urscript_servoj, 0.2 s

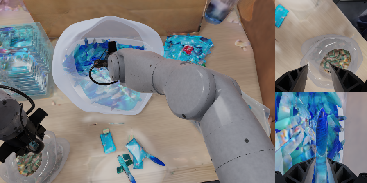R joints -8 -94 -55 -42 68 13 1, 654 19 85, 68 22 -70, 73 -5 69, 14. L joints -53 -38 68 -124 -19 5 -57, 307 233 222, 0 0 -100, -74 68 0, 30. Camera 97 -15 843, 46 -7 -88, -14 -99 0
servoj([-0.1357, -1.6342, -0.9539, -0.7262, 1.1872, 0.2218, 0.0162]) # right
rq_move(211) # right
servoj([-0.9168, -0.6641, 1.1826, -2.1673, -0.3313, 0.0906, -0.9914]) # left
rq_move(163) # left

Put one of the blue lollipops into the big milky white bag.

servoj([-0.1834, -1.6527, -0.9627, -0.6673, 1.1812, 0.2081, 0.0262]) # right
rq_move(233) # right
rq_move(164) # left
